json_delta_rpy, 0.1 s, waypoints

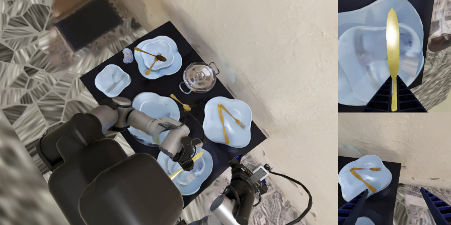R 433 -217 218, 80 14 -59, 14 -99 -4, 103. L 224 -61 69, -2 -40 -92, -2 -92 40, 11. Camera 164 -13 1098, 15 19 -97, 78 -62 0

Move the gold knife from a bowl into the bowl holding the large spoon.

{"left": {"position": {"x": 1.3, "y": -2.5, "z": 22.8}, "rotation": {"roll": -0.1, "pitch": -0.8, "yaw": 0.3}, "grip": 0.00}}
